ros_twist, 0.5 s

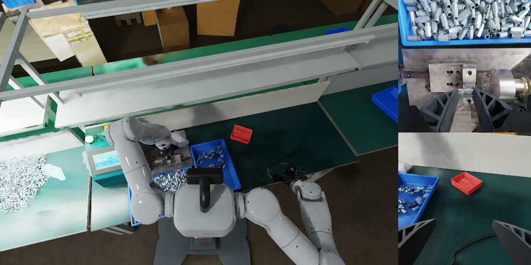R 262 -407 221, 76 33 -56, 39 -92 -1, 80. L 375 225 124, 0 0 -100, -26 97 0, 26. Camera -166 8 1314, 52 2 -85, 1 -100 -1

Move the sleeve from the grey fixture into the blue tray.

right_twist: {linear: {x: 0.000, y: 0.000, z: 0.000}, angular: {x: 0.00, y: 0.00, z: 0.00}}
right_gripper: {position: 0.080}
left_twist: {linear: {x: 0.001, y: -0.002, z: 0.010}, angular: {x: 0.00, y: 0.00, z: 0.00}}
left_gripper: {position: 0.000}
